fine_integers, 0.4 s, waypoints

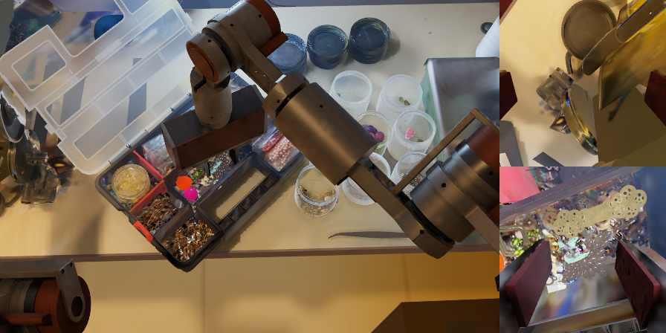R 506 43 55, 0 0 -100, 43 -90 0, 43. L 473 414 116, -1 0 -100, 68 73 -1, 84. Camera 63 5 986, 42 -1 -91, -3 -100 0
50555,4252,5495,30609,6884,0,4311,47346,41447,11625,-11450,-29157,84,8400

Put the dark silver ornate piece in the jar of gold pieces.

50562,4261,5449,30594,6923,-35,4037,47337,41448,11639,-11442,-29146,106,8400
